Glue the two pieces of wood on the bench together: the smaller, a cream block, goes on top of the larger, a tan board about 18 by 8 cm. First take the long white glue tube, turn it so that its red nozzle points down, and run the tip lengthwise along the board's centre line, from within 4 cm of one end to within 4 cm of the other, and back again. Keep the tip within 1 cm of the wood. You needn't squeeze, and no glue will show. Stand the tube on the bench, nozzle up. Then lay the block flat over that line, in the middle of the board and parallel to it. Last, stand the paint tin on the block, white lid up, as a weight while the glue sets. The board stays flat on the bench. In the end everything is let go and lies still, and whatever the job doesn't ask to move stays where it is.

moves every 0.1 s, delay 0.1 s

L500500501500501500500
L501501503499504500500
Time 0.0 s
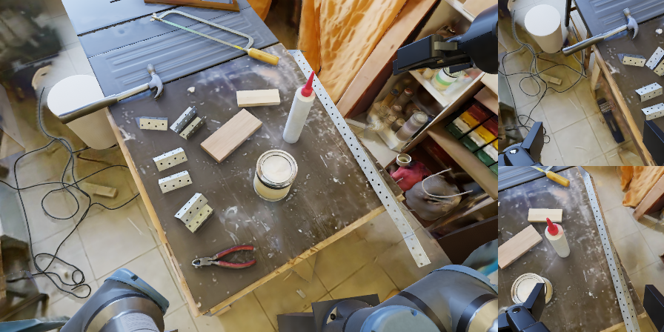C563 R569582336491586550599503513088 L400585313492588546599502513088

L503502506498509499500
L505503510498514499500
L506503513498518498500
L507504516498522498500
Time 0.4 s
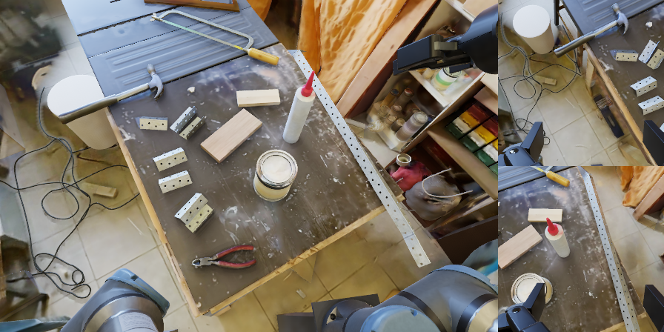C563 R569582336491586550599503513088 L401585315499589545600501501088

L508504518498525497500
L509505520499527497500
L510505521500529497500
L510505522501530496500
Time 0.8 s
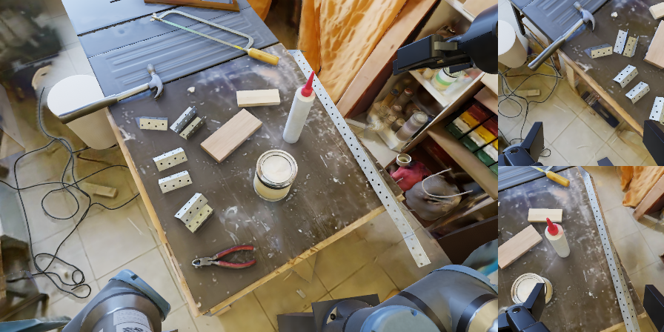C563 R569582336491586550599503513088 L404587321515590541596498470088

L511505523503530496500
L510504523504529495500
L511504523505528495500
L510504523506527494500
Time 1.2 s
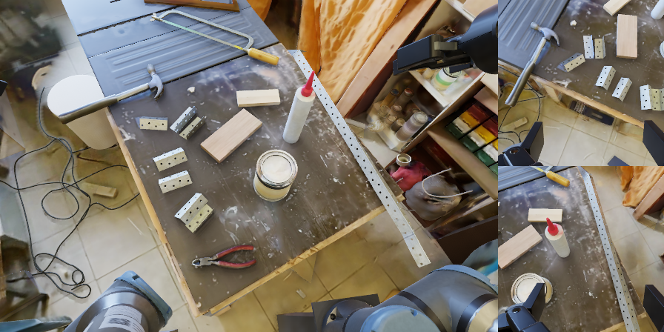C563 R569582336491586550599503513088 L408589329534587535578495438088

L510505522507526494500
L508504520507523494500
L507503518507520495500
L506503517507517495500
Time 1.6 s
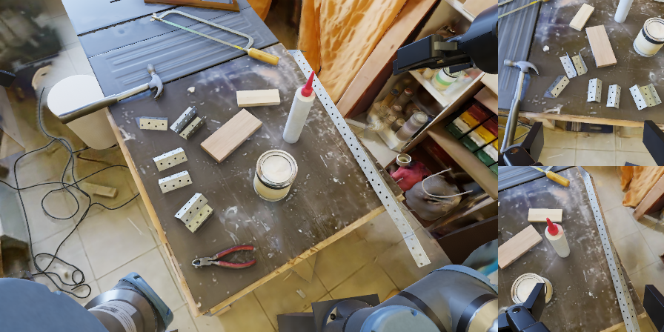C563 R569582336491586550599503513088 L411591337550582529555496416088

L506503514506514496500
L504502510505510497500
L503501506503506498500
L501500503501503499500
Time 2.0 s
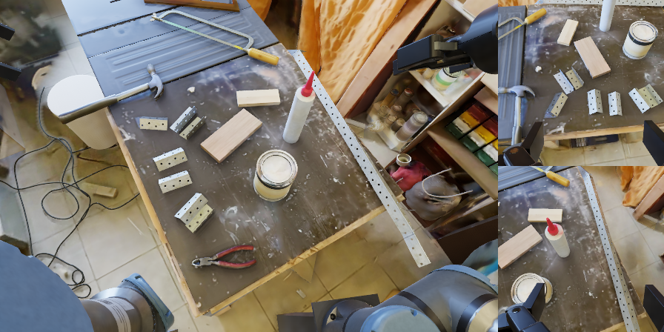C563 R569582336491586550599503513088 L413592342558577525540500409088

hold
hold
hold
hold
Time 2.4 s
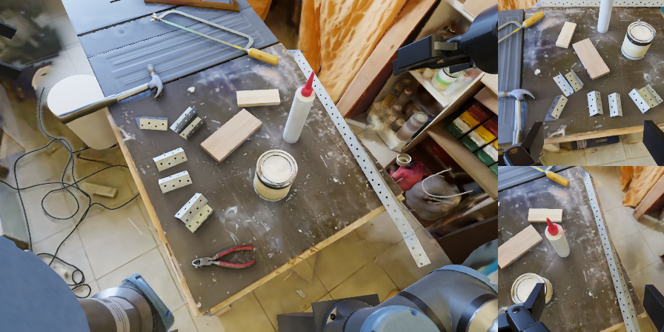C563 R569582336492587549599502513088 L413591342559577525539500408088

R498504502498499498500
R494515506494498494500
R487530512487495487500
R480545516480492480500
R475555518475488473500
R471560516472485468500
